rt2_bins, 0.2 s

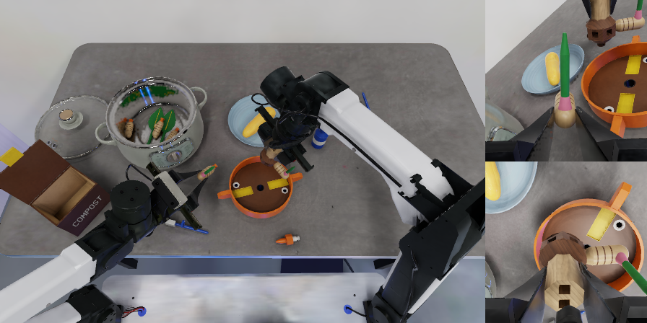R 329 -68 166, 14 19 -97, -78 -58 -23, 26. L 272 96 157, 71 -61 -35, -70 -58 -41, 18. Camera -3 3 739, 47 0 -88, -2 -100 0

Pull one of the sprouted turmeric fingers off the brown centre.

0 120 107 122 105 118 118 255 128 127 121 114 130 104 255
